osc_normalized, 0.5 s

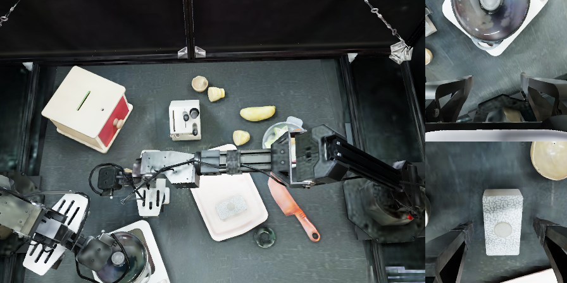R 34 99 20, 0 11 -99, 100 -3 0, 62. L -84 251 154, 1 0 -100, -88 47 0, 62. Camera -215 -23 1007, 36 -2 -93, -4 -100 1

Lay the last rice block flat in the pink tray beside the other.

[-0.001, -0.006, -0.004, 0.002, 0.001, -0.005, -1.00, 0.000, 0.000, 0.000, 0.000, 0.000, 0.000, -1.00]
